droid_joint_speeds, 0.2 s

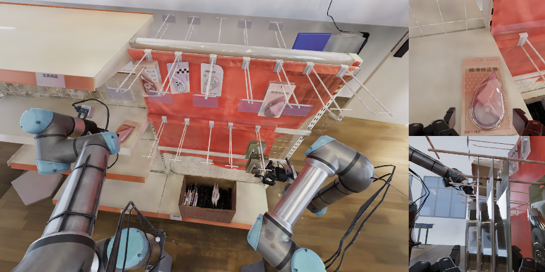R joints 52 -24 112 109 39 -196, 424 -197 657, 0 98 18, 100 -1 6, 67. L joints 113 -107 123 -135 -110 212, 409 520 857, 56 -15 -82, -24 -97 1, 78. Camera -66 57 1478, 64 4 -77, 10 -99 3

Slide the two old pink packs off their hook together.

[-0.17, 0.04, -0.14, 0.06, 0.17, 0.07, 0.23, 0.00, 0.00, 0.00, 0.00, 0.00, 0.00, 0.11]
